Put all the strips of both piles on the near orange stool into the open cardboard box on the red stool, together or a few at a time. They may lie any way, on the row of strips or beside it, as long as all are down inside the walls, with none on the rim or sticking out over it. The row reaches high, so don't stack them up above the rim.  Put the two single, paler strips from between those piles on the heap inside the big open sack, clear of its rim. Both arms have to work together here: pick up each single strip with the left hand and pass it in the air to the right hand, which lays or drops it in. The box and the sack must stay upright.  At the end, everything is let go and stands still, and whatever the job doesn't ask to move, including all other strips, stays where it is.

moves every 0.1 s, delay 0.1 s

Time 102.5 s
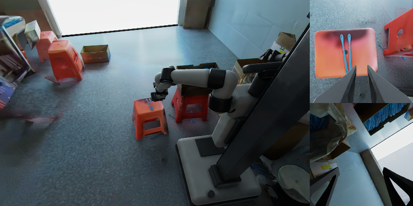C548 R662644466487565575412457522090e707669376 L500744479490587548598500520021e516630410

L488517497
L490516501502498501500
L489516501
L498511502
L499507506
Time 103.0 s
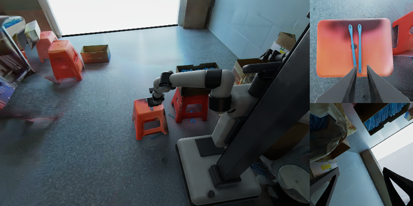C548 R662644466487565575412457522090e707669376 L493753475488587547597501524020e515637411

L497506509
L497507508
L499507506
L499506507
L499504508
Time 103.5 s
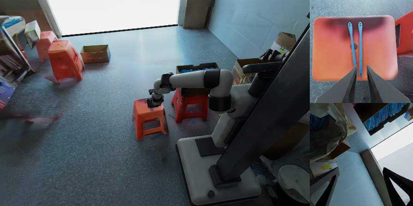C548 R662644466487565575412457522090e707669376 L492757476488587548597501524020e516640412

L500504508
L500504508
L499503508
L500501506
L500500504
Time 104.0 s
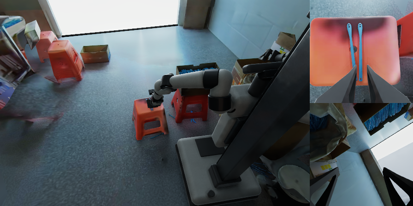C548 R662644466487565575412457522090e707669376 L492759477488587548597501524020e517643414

L500499504
L500499504
L500499504
L499499503
L499500502
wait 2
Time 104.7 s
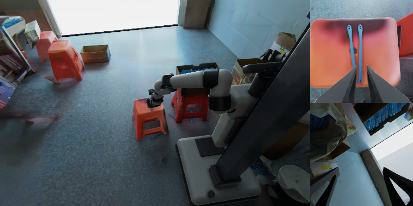C548 R662644466487565575412457522090e707669376 L491759478487587548597501524020e517643414

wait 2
L500501501500500500495
L499504502500500500495
L499506503
L500508503
L500508503
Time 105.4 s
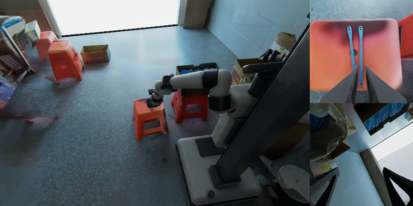C548 R662644466487565575412457522090e707669376 L491760480487586549597501524015e518645415

L501508502
L500506501
L500506500
L500504499499500499494
L501502498499500499494
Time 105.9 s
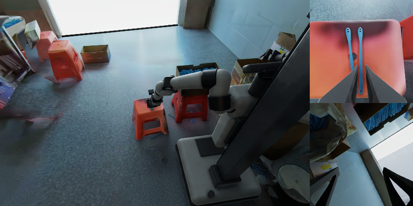C548 R662644466487565575412457522090e707669376 L491762482487586550597501524014e519648416

L500501498499500500493
L500501498499500500494
L500501498499500500495
L500501498499500500495
L500501498499500500495
L500494498499500500504
L500486499
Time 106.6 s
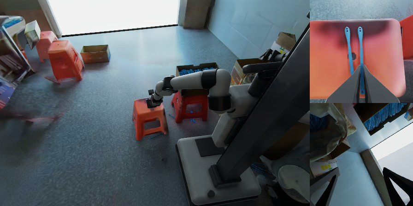C548 R662644466487565575412457522090e707669376 L491763481488586549597500523006e519647416

L501478500
L495472499
L492474498
L492478498
L495488498
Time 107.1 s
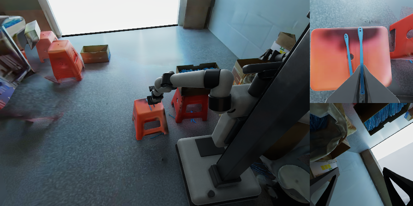C548 R662644466487565575412457522090e707669376 L493753482491586550598498521006e517640414

L496495497
L496499496
L496499496
L495499496
L495499496
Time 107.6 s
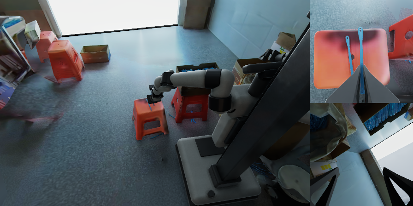C548 R662644466487565575412457522090e707669376 L493751482490586550598498522006e517638414

L497499498
hold
hold
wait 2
R496501501497501503500 L506491498501504500500
R492503503493502505500 L512481496502508500500
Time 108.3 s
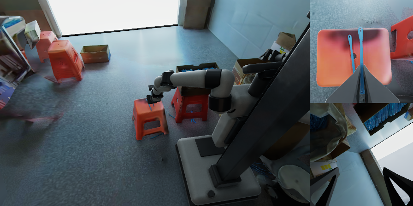C548 R662644466487565575413457522090e707669376 L493750481489587549598500522006e516636413

R488505504490503507500 L514471497504511500500
R486506505488503508500e506494519 L515465499506512499500
R491504503492502505500e503498515 L511476501504509499500
R490501502494501504492 L513478500504509498500
R488502502492503506492 L519473498504513498500
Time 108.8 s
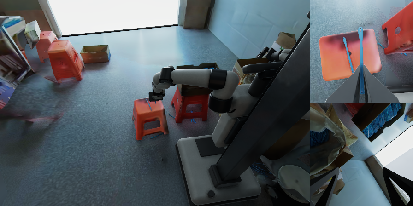C548 R658646468482574565420451534087e709666382 L498739478496585553600500507006e514626406

R487504503490503506500 L521470497505513497500e493481475
R488504503490502506500 L518466500506513498500e493482473
R487505504489502507500 L519468496504513497500
R488503504490503507500 L519471493503513498500
R488503503490503507493 L519470494503513498500
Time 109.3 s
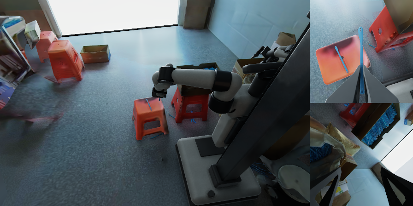C548 R651648470476582553428449547081e711661388 L508725475509581558599499485006e513616395

R488503503490503508493 L522468495504514497500
R489503504490503507500 L520469495504513498500e497489471
R488503504490503507500 L521470495503513498500e497492471
R487503504490503508500 L522471494503513497500
R487502504491502507500 L520474493502513498500
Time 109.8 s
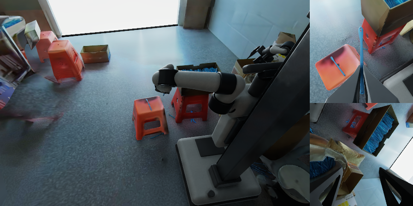C548 R646650471468587539438450561074e713656393 L518709473523577559593499464006e513609383

R487502505490503508493 L523474496503514498500
R486502505489503509493 L528475497503515497500
R488502505491503507500 L527478497502513496500
R488502504491503507500 L528480499502513497500
R487502504490503508500 L532480500502515497500e499500493
